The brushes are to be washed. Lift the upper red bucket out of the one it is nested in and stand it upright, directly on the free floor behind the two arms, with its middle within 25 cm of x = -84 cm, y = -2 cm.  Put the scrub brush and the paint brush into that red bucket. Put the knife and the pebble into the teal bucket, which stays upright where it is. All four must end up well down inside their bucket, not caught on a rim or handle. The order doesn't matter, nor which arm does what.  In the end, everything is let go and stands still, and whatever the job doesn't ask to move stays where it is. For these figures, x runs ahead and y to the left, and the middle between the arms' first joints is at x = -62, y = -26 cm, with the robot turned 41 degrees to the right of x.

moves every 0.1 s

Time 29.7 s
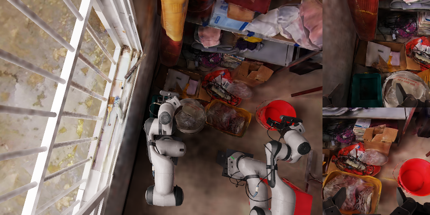C584 R691846262509588547598501480089e647797117 L510849303510589545598499480089e499797153

R510510497499495498500 L498488502499501501500
R520520495498490495500 L496476504498502502500
R530530492497485493495 L495465506497503502500
R536534493497482492495 L493459507496504503500
R535533494498482492500 L493461508496504503500
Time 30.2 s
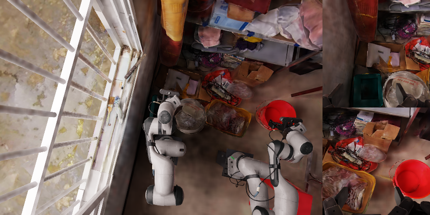C584 R698854260508589545600495493084e650795118 L509841304510589545598500479089e499795154

R536533494498482492500 L492461509495505503500
R537533494499481492500 L491460509495505504500
R535531495499482493500 L491461509495505504500
R536531494499482493494 L492459510495505504500
R537532495500481493494 L492459510494505504500
